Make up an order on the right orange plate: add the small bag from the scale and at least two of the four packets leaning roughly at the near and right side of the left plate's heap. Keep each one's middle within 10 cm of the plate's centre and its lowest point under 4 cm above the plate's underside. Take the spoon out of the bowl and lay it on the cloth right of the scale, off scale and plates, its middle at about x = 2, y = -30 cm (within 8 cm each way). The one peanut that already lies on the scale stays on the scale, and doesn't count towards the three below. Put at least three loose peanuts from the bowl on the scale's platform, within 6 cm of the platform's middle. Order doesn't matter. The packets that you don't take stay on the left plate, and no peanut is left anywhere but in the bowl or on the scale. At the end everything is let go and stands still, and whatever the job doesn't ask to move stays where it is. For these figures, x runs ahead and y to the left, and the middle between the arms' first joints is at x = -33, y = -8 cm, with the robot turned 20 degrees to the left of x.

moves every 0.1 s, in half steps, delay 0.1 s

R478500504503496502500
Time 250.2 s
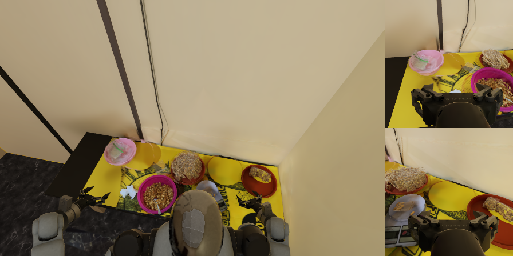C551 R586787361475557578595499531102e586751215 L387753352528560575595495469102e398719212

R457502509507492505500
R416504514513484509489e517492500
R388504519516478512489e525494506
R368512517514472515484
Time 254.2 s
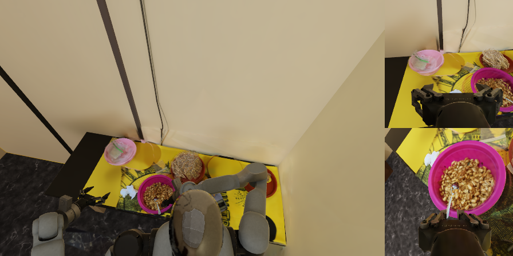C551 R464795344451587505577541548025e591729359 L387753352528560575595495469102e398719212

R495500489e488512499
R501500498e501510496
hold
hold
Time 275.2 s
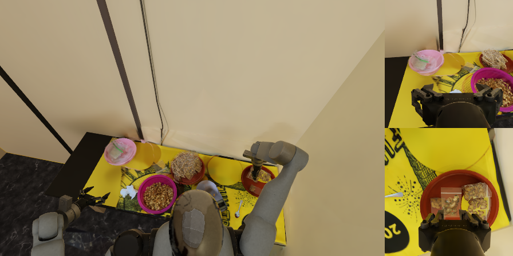C551 R619806392520597487554500584035e602662348 L387753352528560575595495469102e398719212

R535566493
R510566493
R503552495
R501534498
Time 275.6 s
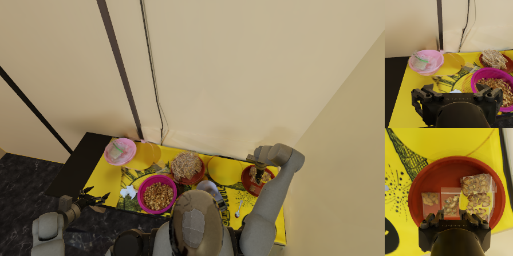C551 R625817391521597486554501584035e604670351 L387753352528560575595495469102e398719212

R501524498
R500512500500502500515
R498506499500502500515
R500502500500500500513
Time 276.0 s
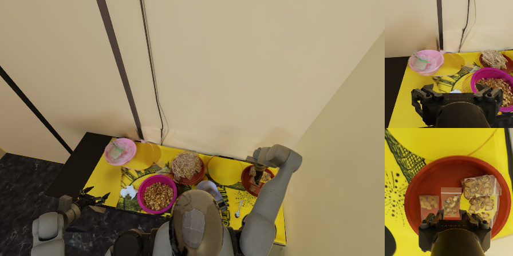C551 R625822391521597486555501584041e604674353 L387753352528560575595495469102e398719212

R500500497
hold
hold
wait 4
R503482500
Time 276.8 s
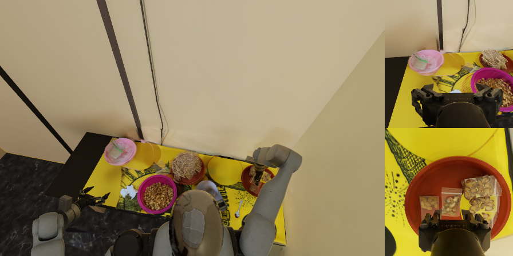C551 R625822391521597486555501584049e604673352 L387753352528560575595495469102e398719212

R503462500
R484428501
R467408501
R418434508504500505500
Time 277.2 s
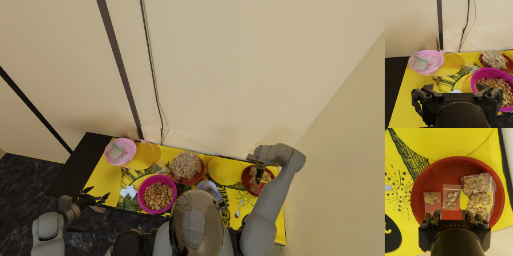C551 R624812390521597485555501583049e604667350 L387753352528560575595495469102e398719212

R380472511506500509500e479466492
R357496504505498511500
R359498508505498511500
R359500508505498511500
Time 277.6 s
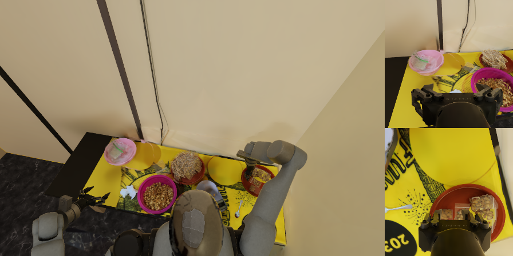C551 R601806392516598489556500583049e599659348 L387753352528560575595495469102e398719212

R359502508506500509500e442490523
R357504504507500515500e447490519
R363502506510498517500
R366502506512500521500
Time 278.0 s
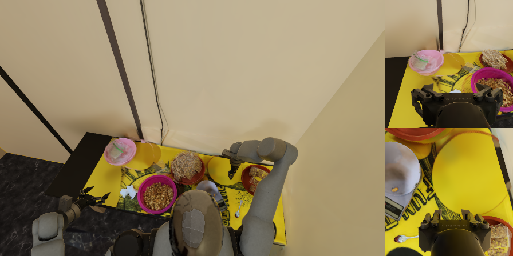C551 R574806395507600495557501582049e592658351 L387753352528560575595495469102e398719212

R358502503513500524500
R360504501513500524500e476504513
R358504503513500524500e474508516
R363502503513500524500
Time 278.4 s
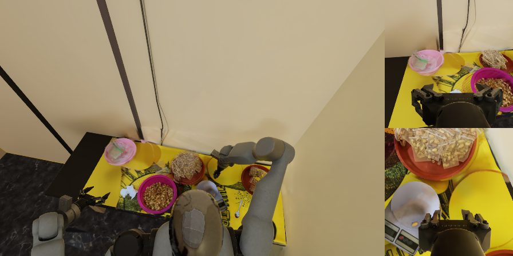C551 R546806397490599505558501582049e589659353 L387753352528560575595495469102e398719212

R361502502513500524500
R368504500512500521500
R371504499512500521500e501548523
R404504498507500517500e512548518
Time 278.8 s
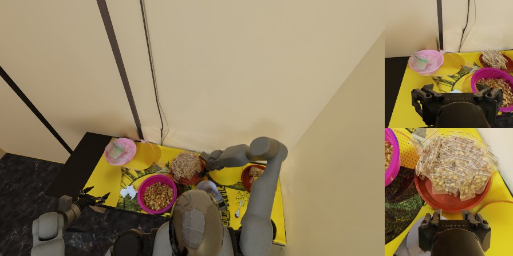C551 R520806399476596516558502581049e586663357 L387753352528560575595495469102e398719212

R429502496502500514500
R467500501503502507500
R486498502e503510502
R497500498
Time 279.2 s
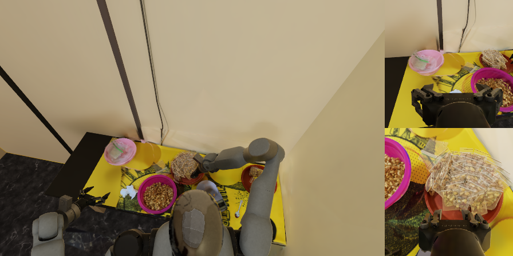C551 R509806399469593519559503581049e587669359 L387753352528560575595495469102e398719212

R497500498
hold
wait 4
R495512504500492500500
R488522506500484500500
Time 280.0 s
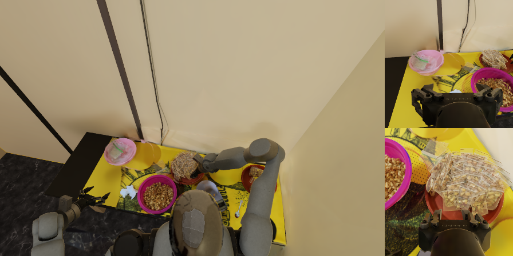C551 R508807399468593518558504582049e587671359 L387753352528560575595495469102e398719212

R484540513500484497500
R480552518501486498500e487556522
R484546513500492500500e500558517
R489534509
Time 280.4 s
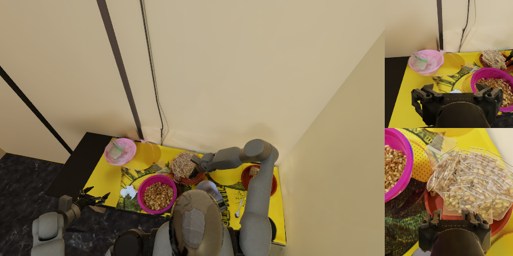C551 R505814400467593515549503587049e584677363 L387753352528560575595495469102e398719212

R491520509
R493516507
R495508504500500500460
R498504503500500500460e510516500
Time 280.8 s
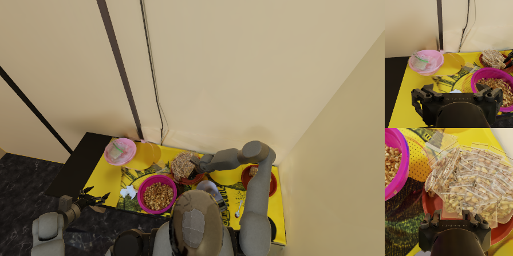C551 R504819401467593515549504587044e584682364 L387753352528560575595495469102e398719212

R497502500500500500462e513514499
R497500500500500500462
R499500502500500500462
hold
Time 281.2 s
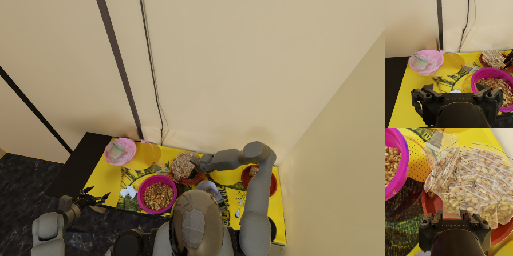C551 R503819402467593515549504587039e585683364 L387753352528560575595495469102e398719212

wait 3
R500480500
R500460500
R517426497500500497490
R539408493498500496490
R582434492494502488490
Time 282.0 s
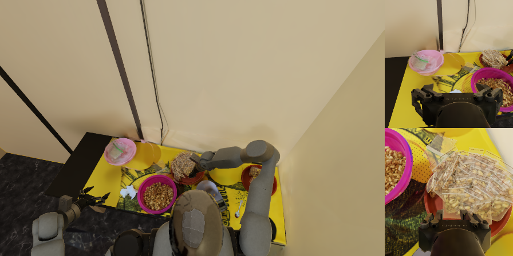C551 R506810401468594514549504587039e587677362 L387753352528560575595495469102e398719212

R621474485489502477490
R640498482487502474490
R639498483487504476490
R639500483487504476490
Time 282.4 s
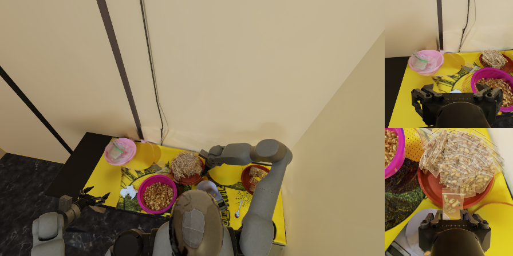C551 R529804398483598506550503586039e594667355 L387753352528560575595495469102e398719212

R638500482487504476490e499460480
R638498485487504476490e489460485
R643498488490502473490
R644498487490502476490
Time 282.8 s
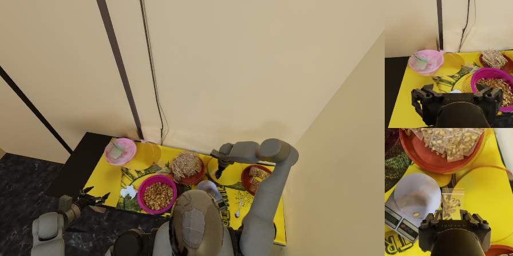C551 R556804394499600497552503585039e595661352 L387753352528560575595495469102e398719212

R638500485491504479490
R641500485492504484490e504484488
R639500483494502488490e508484486
R645498485496502488490
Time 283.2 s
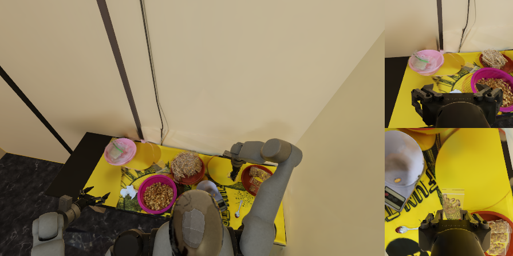C551 R584805391512599490553502585039e597658349 L387753352528560575595495469102e398719212

R639498483497504490490
R635502483496504492490
R628506485494504491490e517510497
R589532489497502493490e510526510
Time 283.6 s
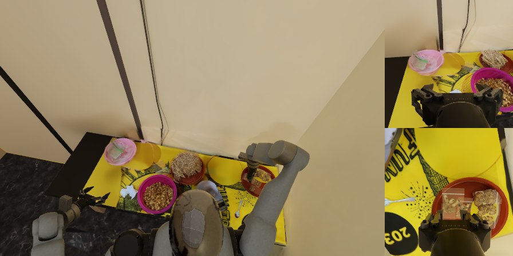C551 R611805387518597487554501584039e601658347 L387753352528560575595495469102e398719212

R556554493
R523558492
R512550496
R500536503
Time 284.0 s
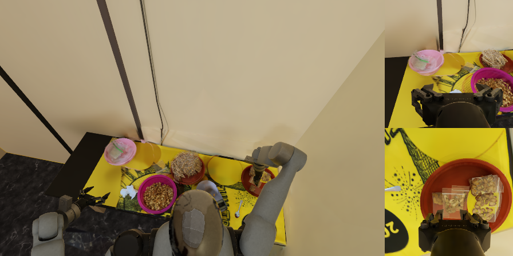C551 R621814386521597486554501584039e603665349 L387753352528560575595495469102e398719212

R500526500
R499512502500500500514
R500506500500502500514
R499502502500502500513
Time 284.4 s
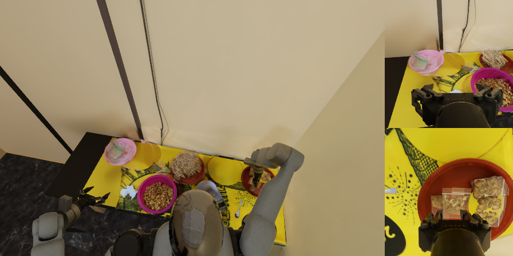C551 R621818386521597486554501584044e603669351 L387753352528560575595495469102e398719212

hold
hold
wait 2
R500482500
R500466500
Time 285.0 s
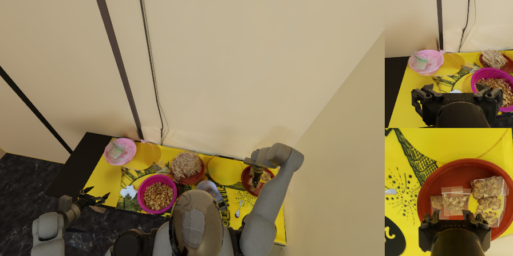C551 R621818386521597485555501584052e603668351 L387753352528560575595495469102e398719212

R499430504
R494406505
R485394518501498498528
R477398523501498498528
